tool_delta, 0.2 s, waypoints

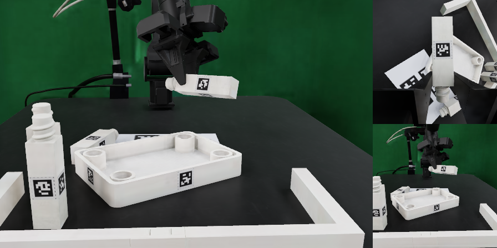R 2 111 688, 17 85 -50, -50 -36 -78, 26. Camera 230, 0 26 96, 100 -1 0

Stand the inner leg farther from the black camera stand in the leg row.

R465610473463484422490
